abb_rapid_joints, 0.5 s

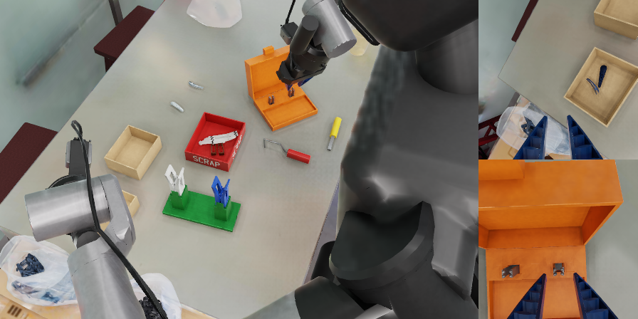R joints -2 -79 30 -120 -36 65 1, 272 -417 59, 25 -23 -94, -66 -75 0, 29. L joints -52 46 -44 -87 -128 -56 -73, 545 134 150, 52 -29 -80, -79 -51 -33, 20. Camera 85 414 937, 22 -53 -82, -92 -38 0
T_ROB_R: MoveAbsJ [-1.7,-78.9,30.2,-119.9,-35.5,65.0,1.3], vmax, fine, tool0;
T_ROB_R: g_MoveTo 29.3;
T_ROB_L: MoveAbsJ [-51.9,45.5,-44.1,-86.9,-127.8,-55.8,-72.6], vmax, fine, tool0;
T_ROB_L: g_MoveTo 20.4;

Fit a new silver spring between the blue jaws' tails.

T_ROB_R: MoveAbsJ [-2.9,-76.3,31.6,-116.4,-34.3,63.8,-0.3], vmax, fine, tool0;
T_ROB_R: g_MoveTo 28.2;
T_ROB_L: g_MoveTo 21.4;
